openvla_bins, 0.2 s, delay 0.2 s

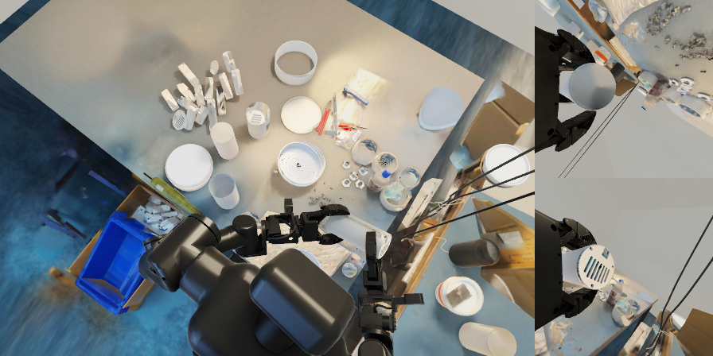R 327 178 1047, 8 -92 37, 43 37 82, 82. L 260 147 1097, 99 -6 9, 0 -82 -57, 95. Camera 1280, 0 -29 -96

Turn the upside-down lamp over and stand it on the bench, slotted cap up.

138 133 121 128 128 128 153 114 129 127 128 128 128 255
